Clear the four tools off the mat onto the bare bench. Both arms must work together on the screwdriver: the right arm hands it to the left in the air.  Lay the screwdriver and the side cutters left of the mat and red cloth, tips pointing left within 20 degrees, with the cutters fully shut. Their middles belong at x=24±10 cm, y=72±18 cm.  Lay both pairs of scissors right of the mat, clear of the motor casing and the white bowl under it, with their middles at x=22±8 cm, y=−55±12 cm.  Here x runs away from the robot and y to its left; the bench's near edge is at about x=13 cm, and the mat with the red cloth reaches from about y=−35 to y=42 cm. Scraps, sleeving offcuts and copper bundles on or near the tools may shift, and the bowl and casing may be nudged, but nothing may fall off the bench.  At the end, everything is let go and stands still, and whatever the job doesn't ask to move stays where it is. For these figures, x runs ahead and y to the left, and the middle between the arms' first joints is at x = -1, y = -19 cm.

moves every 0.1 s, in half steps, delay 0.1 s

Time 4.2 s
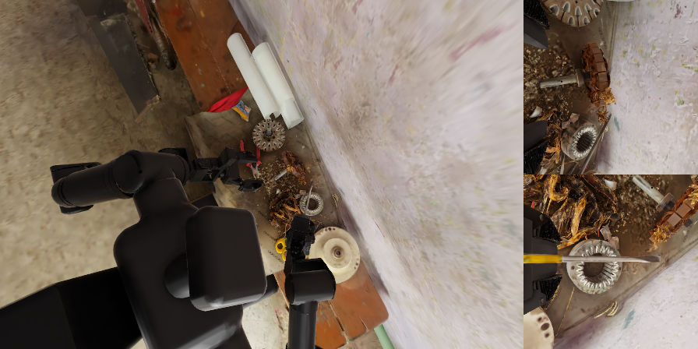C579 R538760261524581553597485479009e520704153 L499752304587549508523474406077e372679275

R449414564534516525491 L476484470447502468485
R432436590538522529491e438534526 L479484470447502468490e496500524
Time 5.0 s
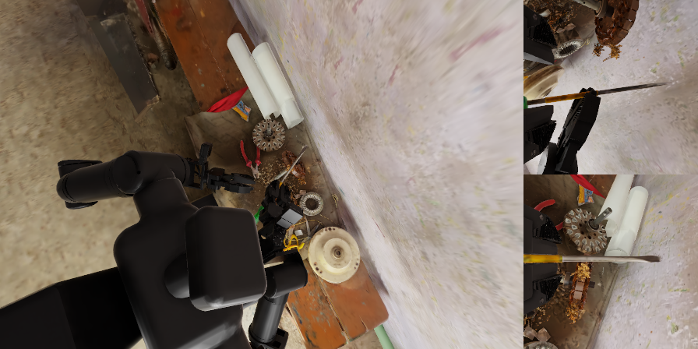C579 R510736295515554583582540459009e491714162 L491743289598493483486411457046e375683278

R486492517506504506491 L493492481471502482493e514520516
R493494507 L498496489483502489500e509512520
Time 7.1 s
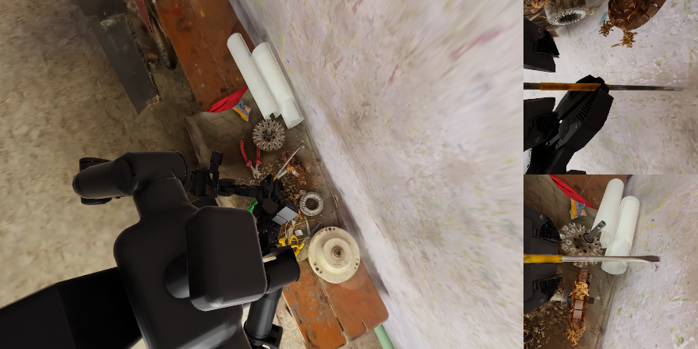C579 R508735297515552584580543458009e491715163 L500740283597482484478406473010e380690281

L503498502500500500490
L502498501500500500491
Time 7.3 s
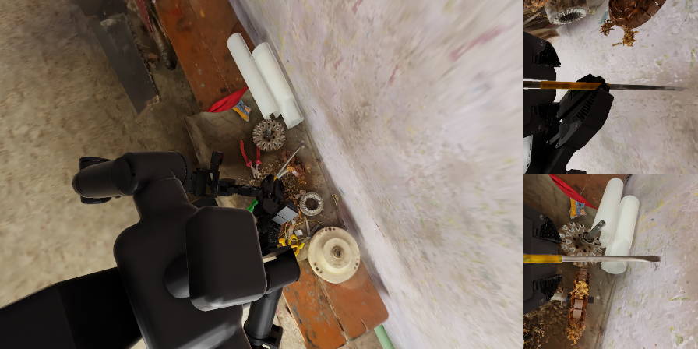C579 R508735297516552584580543458009e491715163 L500740283597482484478406473009e380690282

L502498501500500500491
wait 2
R498500499500500500527
R497498498500500500527
R497494486500500500523
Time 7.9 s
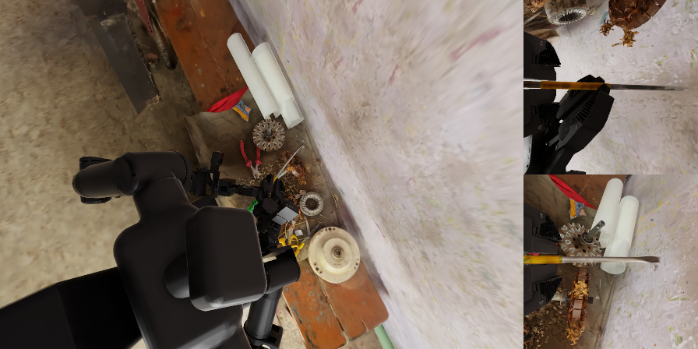C579 R508735297515552584580544459026e490715162 L501740283597482484478406473009e380690282

R496490476498500499510
R502488449496504500505 L496500514501498503491
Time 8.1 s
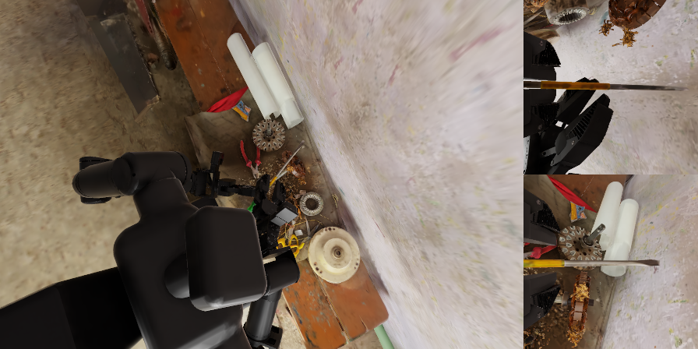C579 R507734295515552584580544459034e490714160 L501740283597482484478406473009e380690282

R505484429493506500500e498482444 L489500528503494507491
R520512413482512498505e491480444 L473502564506488516491
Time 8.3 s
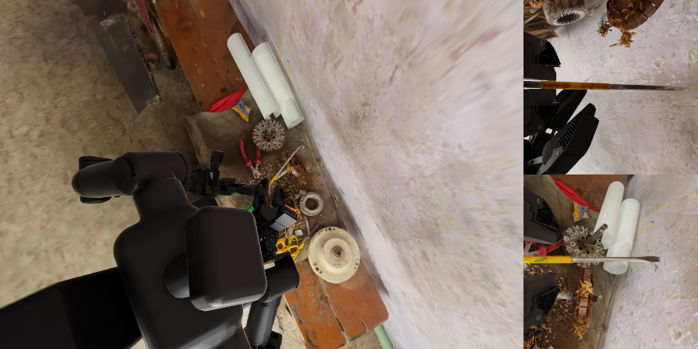C579 R506732288516554583579543457036e490713156 L500740286598484485481406472009e378688282

R534536410476518496500 L461504589506484523491
R542558398469522499508 L449504615509480530491
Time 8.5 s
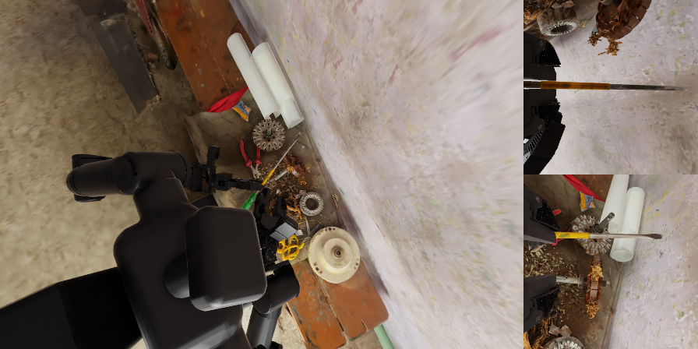C579 R510735279521560577577539449038e488711150 L497741295599493491490405469009e375684284

R546568392465524499506 L443504628509478534491
R551572388463526498509 L439502635510476535491
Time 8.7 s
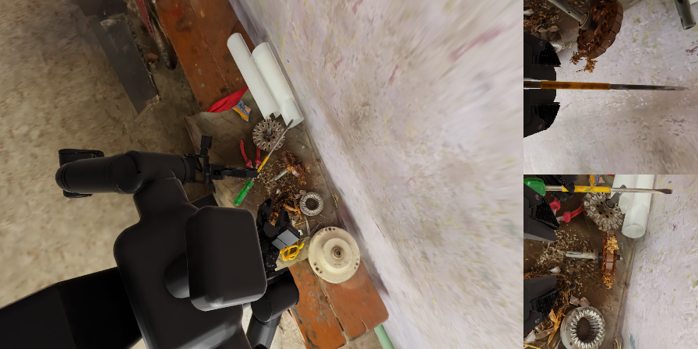C579 R514742268527569567572532438042e486709147 L491741309600505500505406466009e371677287

R547572387463524498507 L439502635510476535491
R547572387463524498509e464488482 L442504634509476537491
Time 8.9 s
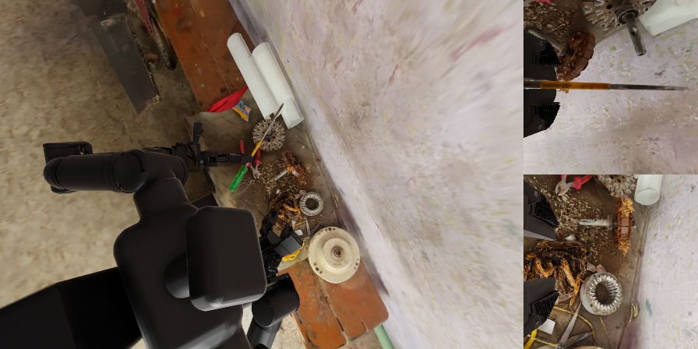C579 R518749257533577555566523429047e483707144 L485742322598518509520409464009e368670289

R548574388463524498507e462490489 L442504634509478537491
R543564401468522498507 L444506635508476536491
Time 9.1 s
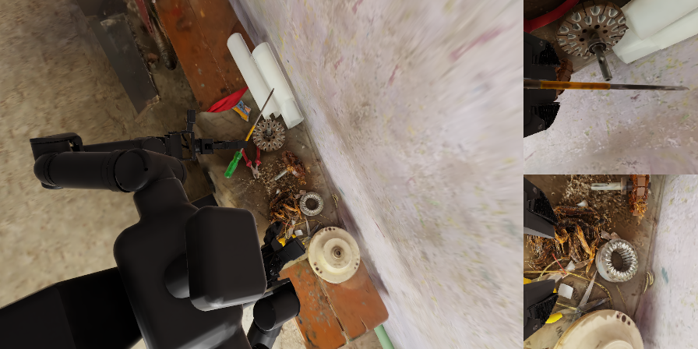C579 R523756246537583542560513421051e480706142 L479743336593531518535413464009e366665291

R538556412472520499505 L444510638506474535491
R525540440481514500500 L450514637503472535491
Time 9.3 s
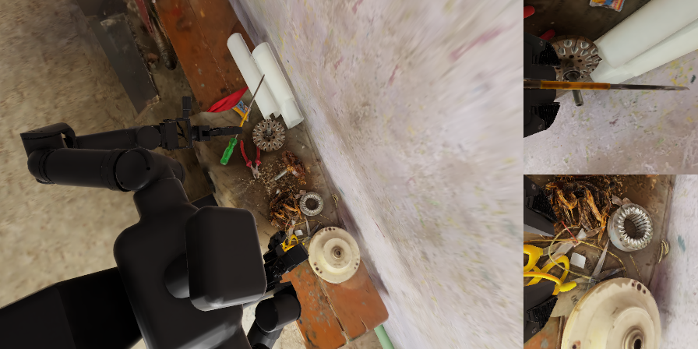C579 R527761238540586531555505417055e478706142 L474744350586542527550420467009e366661294

R514526459488508500500 L450518639500468536491
R509512479493504500500 L452524640498466537491e514514538
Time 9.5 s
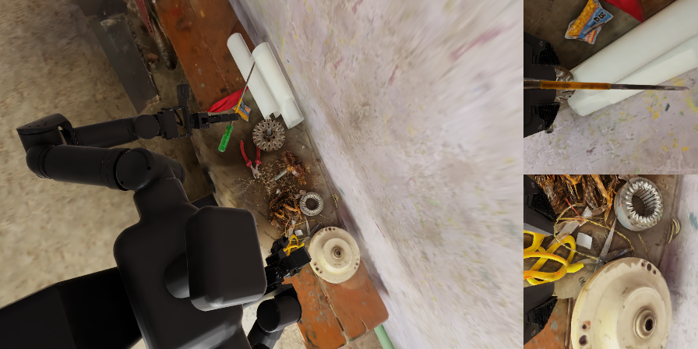C579 R528763235541587528553502415055e478705142 L470746361579551534560425472009e366661297

R506508487 L455526640496466536491e521524549
R505504496 L461526641496464536491
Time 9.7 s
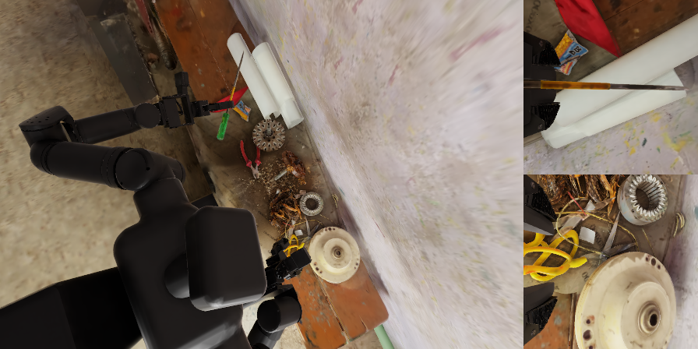C579 R528764233541588526552501415056e477705142 L463751378562565544576437485009e368662303

R505502496 L463530643494462534491
R505502496 L464532641494462534491
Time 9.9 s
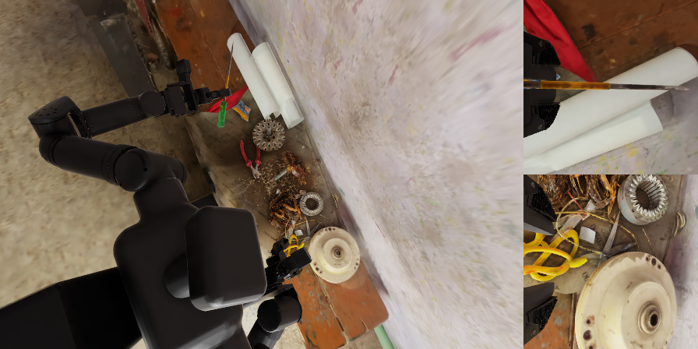C579 R528764233541588526552501415056e477706142 L458754392546574549585448498009e372665311

R506502494 L462534640494462534491
R503502495 L463534638493460533491
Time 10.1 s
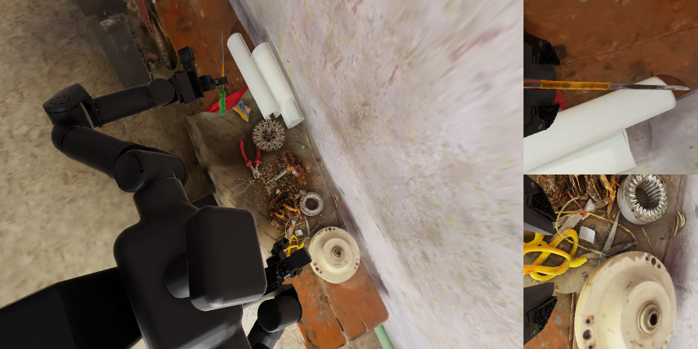C579 R528764233541588525552501415056e477706142 L454758406529580553591460512009e379667321

R502502497 L463534638492460535491e599518605
L469530625494466532491e607512596
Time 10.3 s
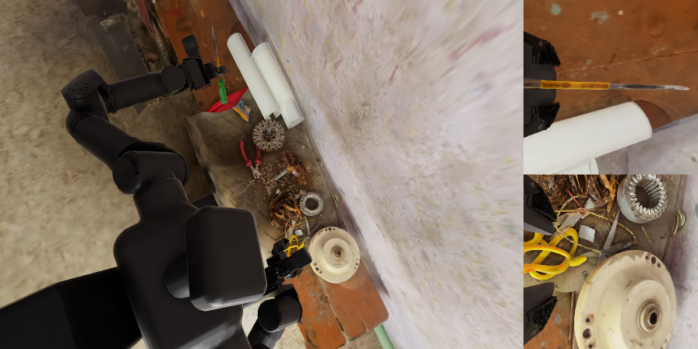C579 R528764233541588525552500414056e477706142 L449763419510585552592473527009e388669331

L474524614496470528491
L481516578497478519491
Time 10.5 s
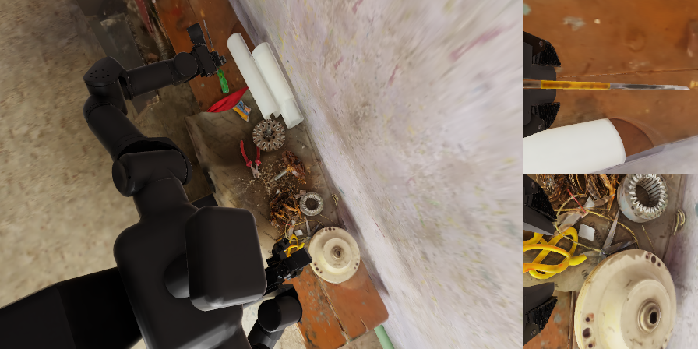C579 R528764233541588525552500414056e477706142 L446766430496586550591483537009e398670339

L490506553500486512491
Re491500503 L496504524500494504491
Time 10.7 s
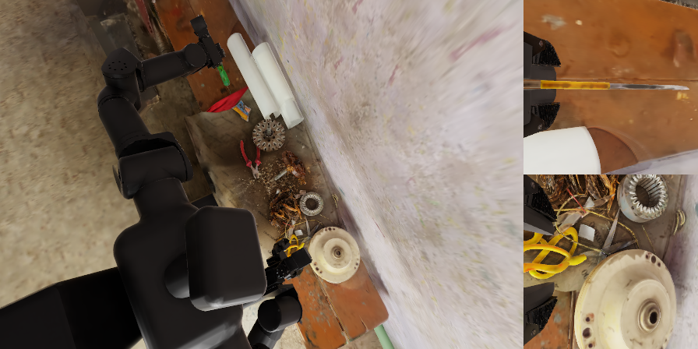C579 R528764233541588525552500414056e477706142 L445767435489586549590487542009e404670343

Re491500503 L498500511
L496498502
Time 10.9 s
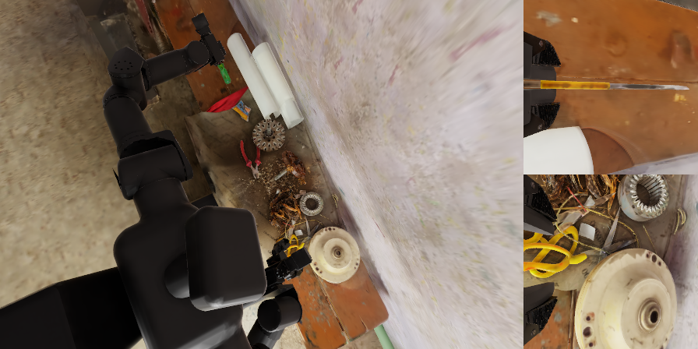C579 R528765232541588525552500414056e477706142 L445767436489586549590487542009e406671344

L496498502
L496498502
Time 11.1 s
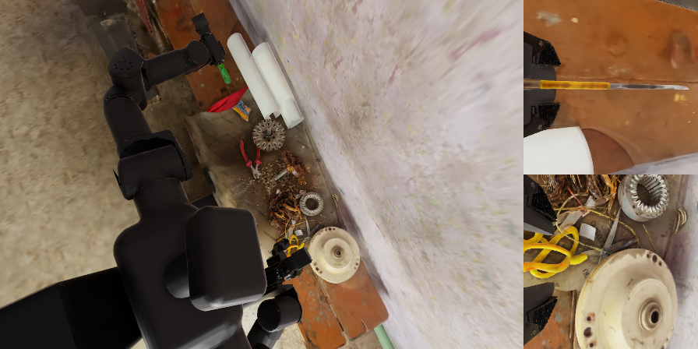C579 R528765233541588525552500414056e477706142 L445767436489586549590487542009e406671344

L495498504
L498500503
L496500502
hold
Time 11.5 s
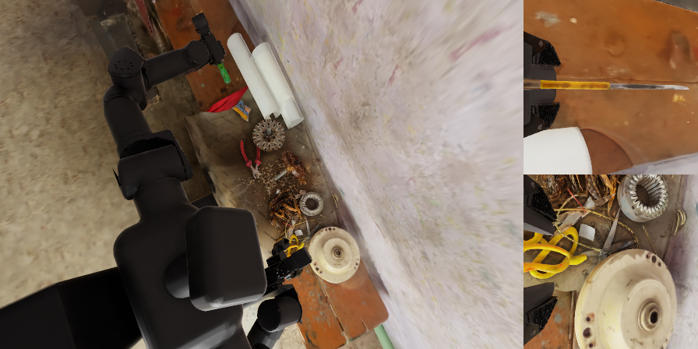C579 R528765233541588525552500414056e476706142 L445767437489586550590487542009e406671344

hold
hold
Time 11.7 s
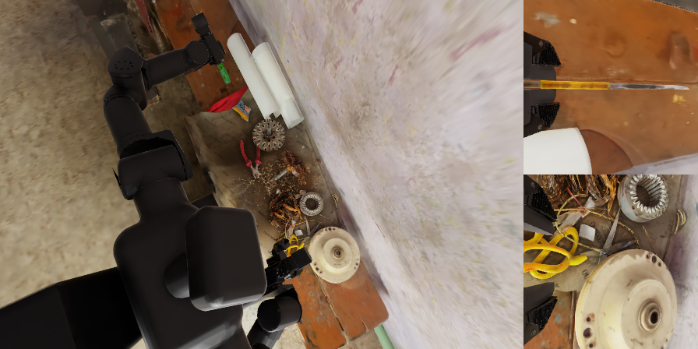C579 R528765233541588525552500414056e476706142 L445767437489586549590488542009e406671344

hold
R503510502 L501510503
R505522503 L500522504
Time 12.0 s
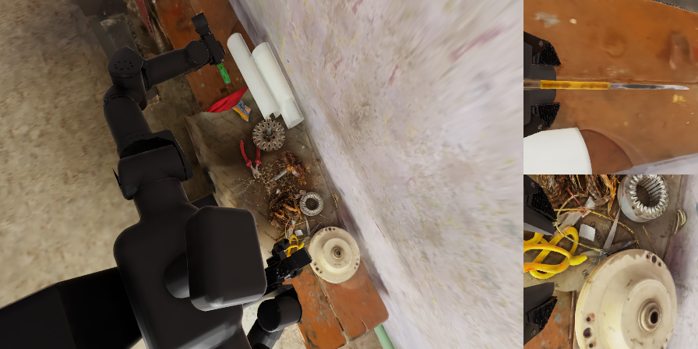C579 R529765233542587525552500414056e476706142 L444767437489586550590487543009e407672344

R510546507 L497544505
R513564506500502500500 L495558508
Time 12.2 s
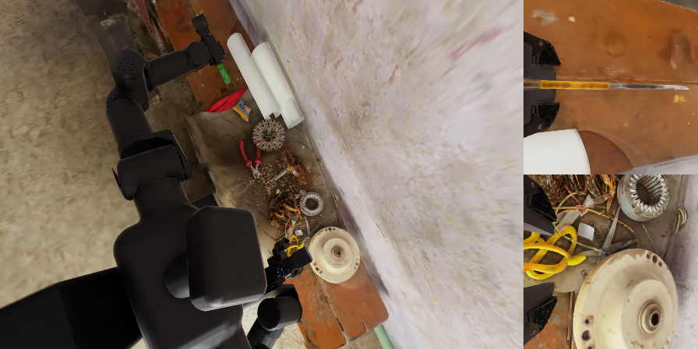C579 R530769234542587525552500414056e477706143 L444771438489586550590487542009e409674343

R509554504 L498548506
R502538501 L502530504
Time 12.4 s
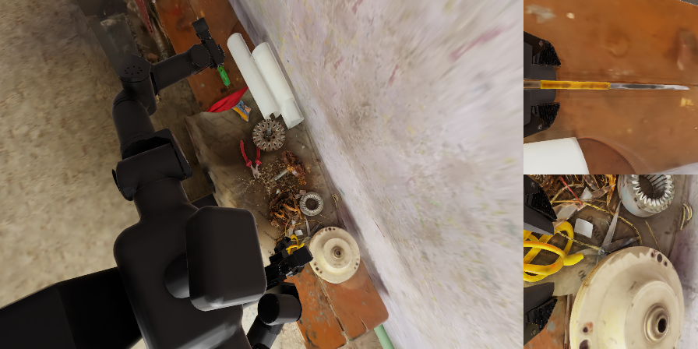C579 R531775234542587525551500414056e478706143 L443777438488586549590488543009e412677343

R502518501500500500460 L502514504500500500519
R500510500500500500460 L500508500500500500519
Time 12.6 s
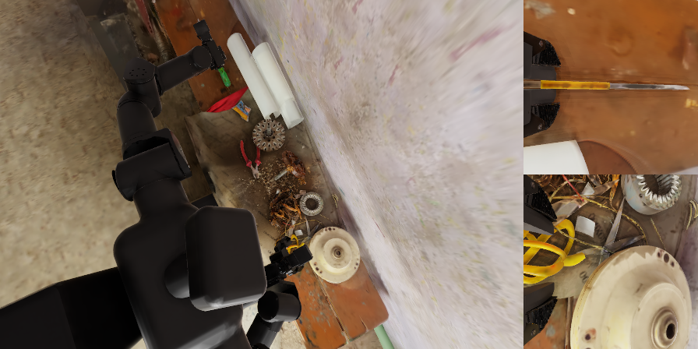C579 R531777234542587525551500414049e478706143 L443778439488586550590488543011e414679343

R500504500500500500460 L503504499500500500517
R500504500499500502462 L499504497499500502508
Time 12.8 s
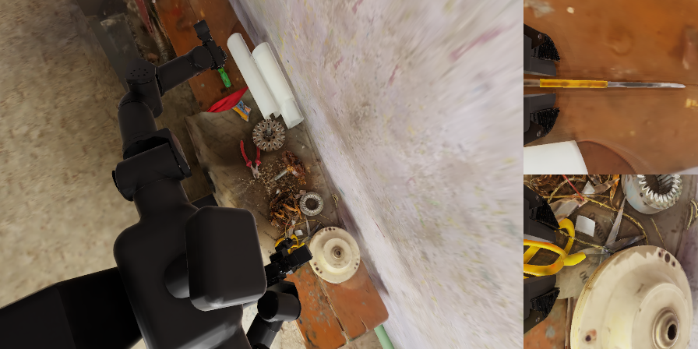C579 R531777234542587525551500414038e478706143 L444778439489586550590487543026e414679343

R500504500499500502462 L499504497
R500504500500500500462 L499504497
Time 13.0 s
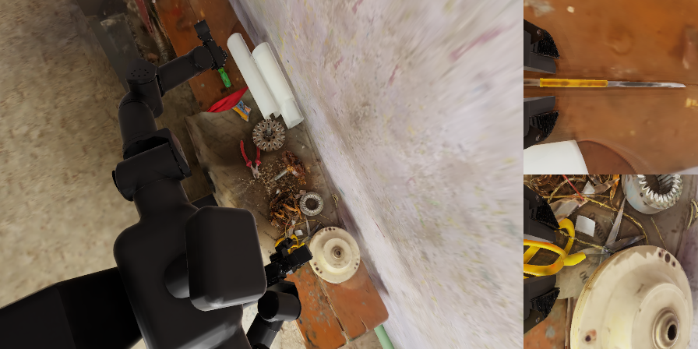C579 R531777234542587525551500414038e478707143 L444778439488586550590487543027e415679343

R481504514 L500504496
R462504530 L499502497
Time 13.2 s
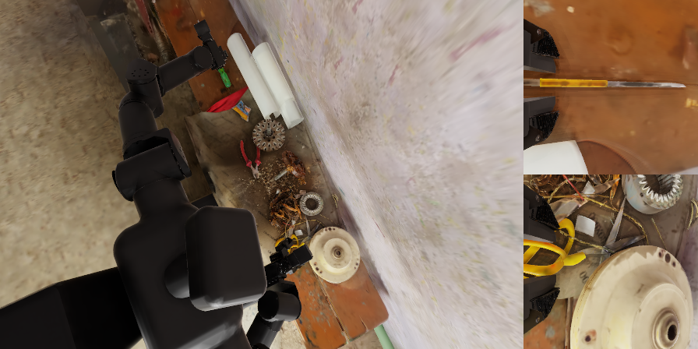C579 R531777234543587524550499414038e478707144 L444778439488586550590488543028e415679343

R454496534507500507490
R453490532516498513490
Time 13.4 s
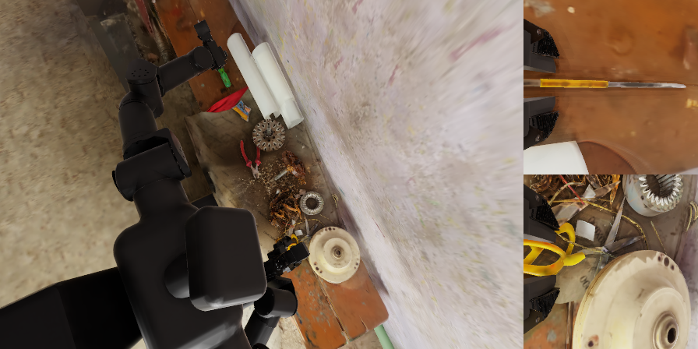C579 R527776238542587526550501413038e476707145 L444779439488586550590488543028e415679343

R475492513510498507490
R494496501
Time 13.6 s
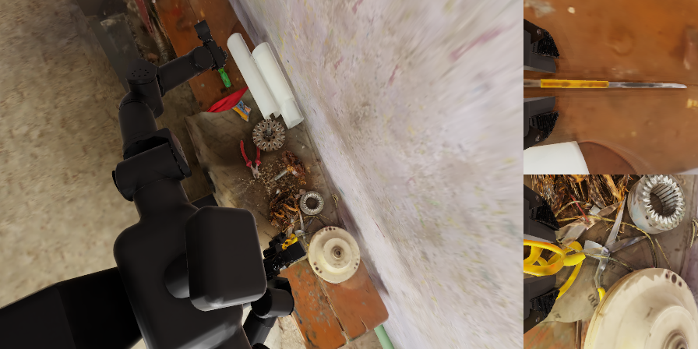C579 R524776240539587529551506414038e475707145 L444779439488586550590488543028e415679343

hold
hold
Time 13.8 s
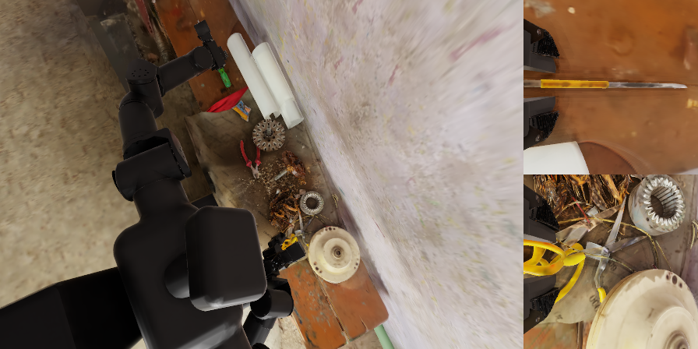C579 R524776240539587530551507414038e475706144 L444779439488586550590488543028e415679343

hold
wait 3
R488494500505500503490 L500486500
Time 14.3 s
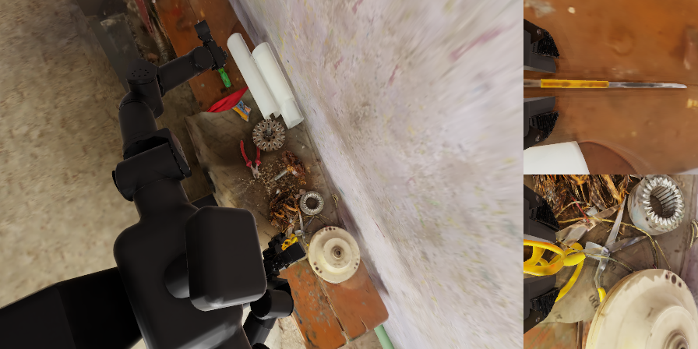C579 R524775240539587530551507414038e475706144 L444779439488586550590488543028e414679343

R477488499512500508490 L500470500
R456480502515500510490 L503438495501506498500
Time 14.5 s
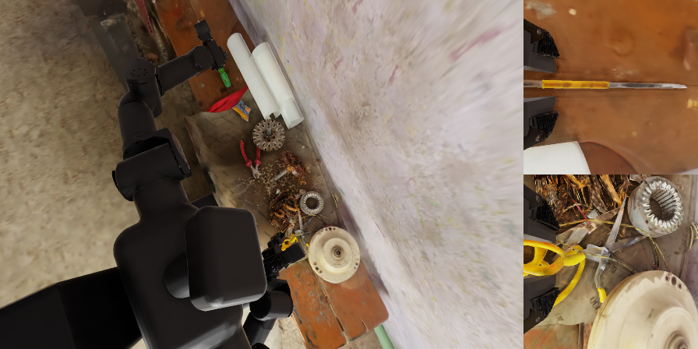C579 R522774240537587534551512415038e474705141 L444776439488586549590488543028e412677343

R445472505518502509490 L504418486502512501500
R439472510511498505490 L506436466502530504500
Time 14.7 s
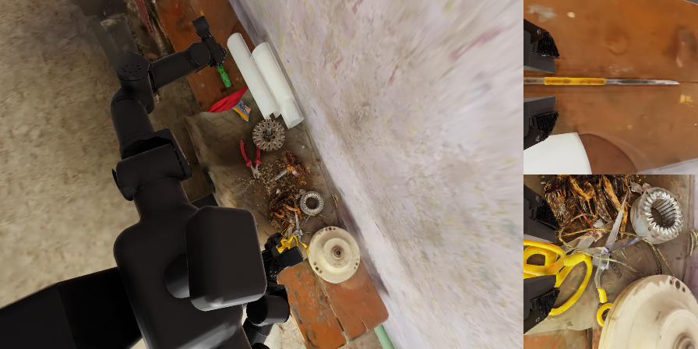C579 R518772240535586538550517415038e472703139 L444770438490586550591488540028e408673344

R443476511502492501490 L511468443500544504500
R461470515495480492490 L511488421496556509500
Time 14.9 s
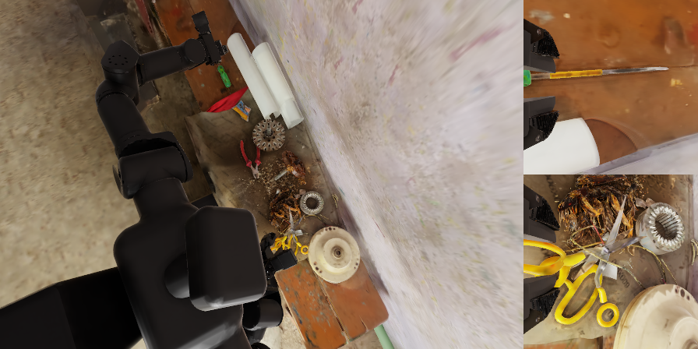C579 R511769242533585541552520417038e470701137 L447763433498586552596488525028e401663344

R479464515493470486490 L513488413498564511500
R495442511490462482490 L516484413500564507500e436488456
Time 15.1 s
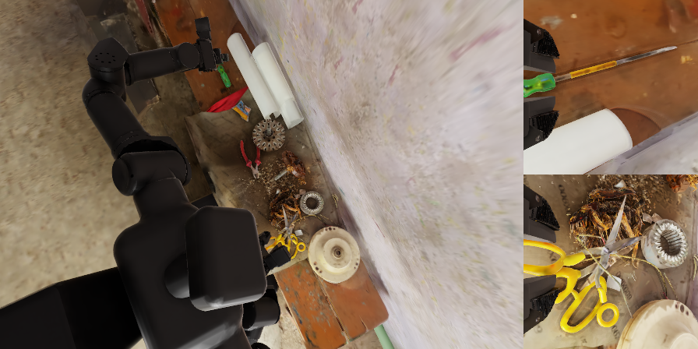C579 R508766243533585542561514422038e473701137 L449762424507586550600492501028e394660340

R504424505488456478490e545518515 L517484415501564506500
R521430485491462477490 L521482416501564506500
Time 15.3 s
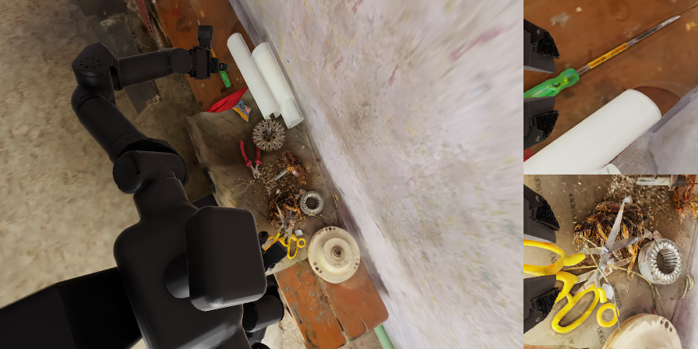C579 R507759243532585543574506433038e477702137 L451761415517586548597494477028e389659336

R531444467493472481490 L522482414500564507500
R546474425495482490490 L522482414500566507500
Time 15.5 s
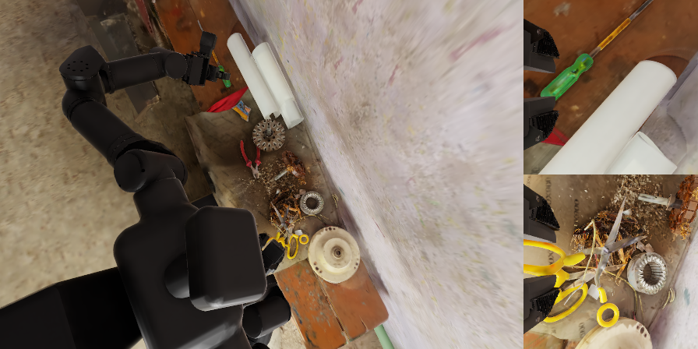C579 R510753240532584544581500441038e482701134 L454759406526587543589496455028e385656334

R558492399499492494490 L524482415500566507500
R567504372497498493490 L521486416498564506500
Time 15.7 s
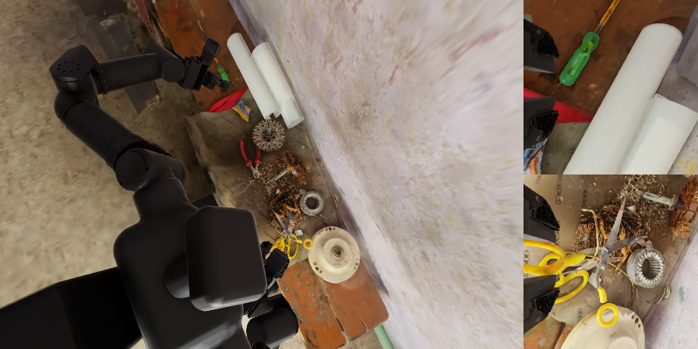C579 R516752230532583545583498444038e489690123 L457758397533587536576498435028e382653332

R560506370498498496490 L523490417498564506500
R559510364494496498490 L521494420498564506500
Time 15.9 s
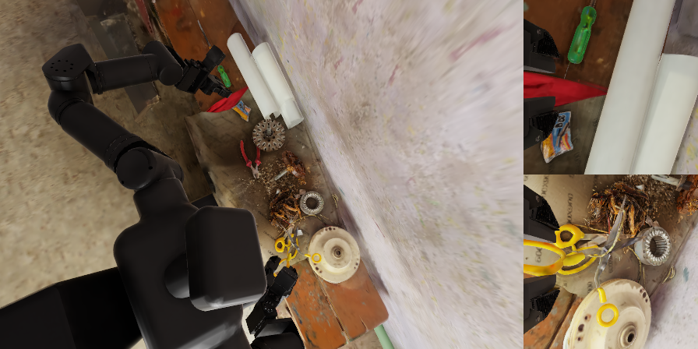C579 R520752221533582546583498444038e494676114 L459757391538588529563498422028e381651331

R562512364494496498490 L523496420500566504500
R574514357e413380472 L522502421498568503500e502484504
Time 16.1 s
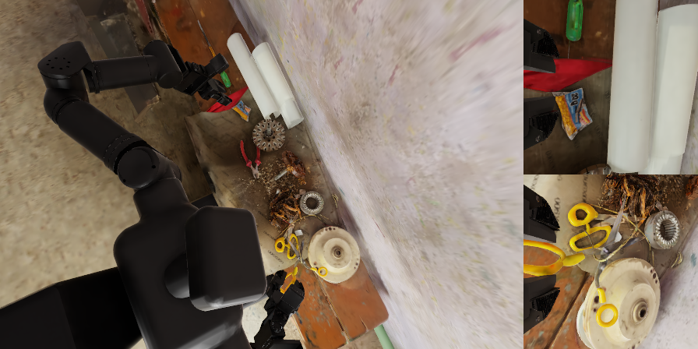C579 R527753208532582547584498446038e495656107 L462756380543589516537499407028e381648332

R586514341495500497490e400406485 L525504421496566502500
R593516346492502497490 L525506425496566502500
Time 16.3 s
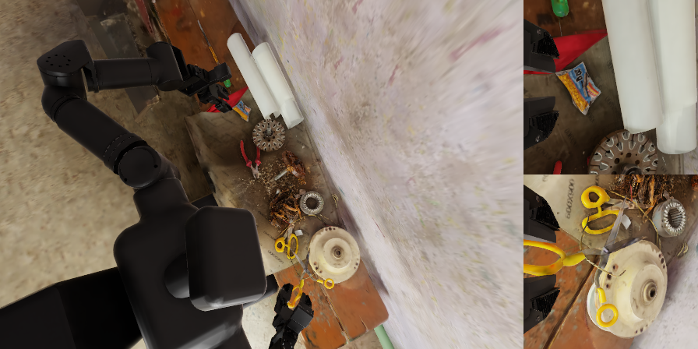C579 R535754193532582547585497447038e487647105 L464756373544590504514498401028e382646333

R592514369494502498490 L526510424496566502500
R596518381496502495490 L523512427497566501500
